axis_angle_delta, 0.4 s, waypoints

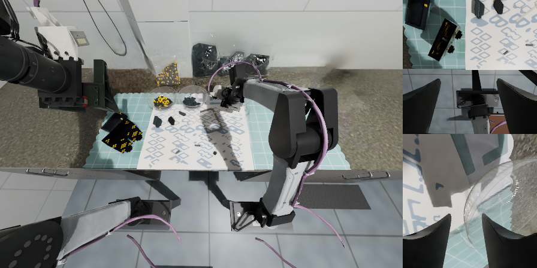R 511 -182 42, 48 0 -88, 84 -29 45, 47. L 268 275 312, 47 1 -88, 1 -100 0, 87. Camera 67 -2 561, 45 1 -89, 1 -100 -1

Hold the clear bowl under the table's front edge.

right position: 0.1 0.0 0.0; rotation: 0.04 -0.97 0.26 0.1; gripper: 2.4
